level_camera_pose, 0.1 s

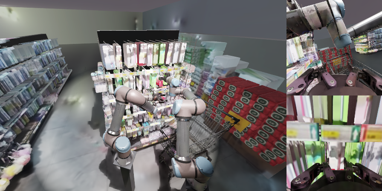R 232 543 1276, -32 22 92, 94 -1 33, 55. L 265 694 1039, 98 10 15, 12 22 -97, 80. Camera 1823, 0 54 84, 100 0 0
R558636569468522592594499533055 L566674510598510515512522403080

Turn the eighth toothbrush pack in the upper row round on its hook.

R558636570468521592594499533015 L566674510598510515512522403079
